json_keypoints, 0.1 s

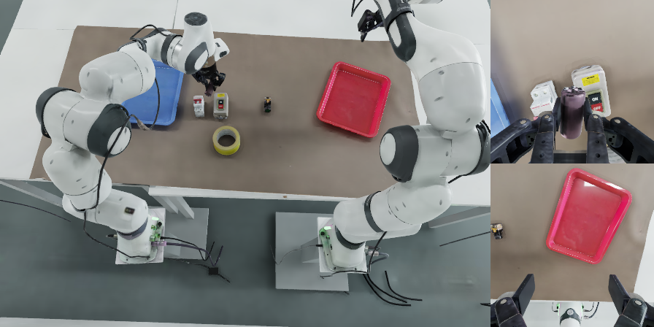R 547 -411 386, -3 -1 -100, 2 -100 1, 88. L 530 148 114, -1 -3 -100, -19 -98 3, 30. Camera -183 -6 1142, 35 0 -94, 4 -100 2
{"right": {"points": [550.4, -409.4, 506.3, 545.9, -356.5, 385.9, 548.4, -464.6, 386.8]}, "left": {"points": [531.3, 151.1, 234.4, 525.5, 123.3, 115.2, 535.1, 172.1, 113.8]}}

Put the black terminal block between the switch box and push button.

{"right": {"points": [550.3, -409.4, 506.3, 545.9, -356.5, 385.9, 548.4, -464.6, 386.8]}, "left": {"points": [527.7, 108.6, 232.3, 527.1, 98.8, 112.3, 529.4, 118.7, 112.3]}}
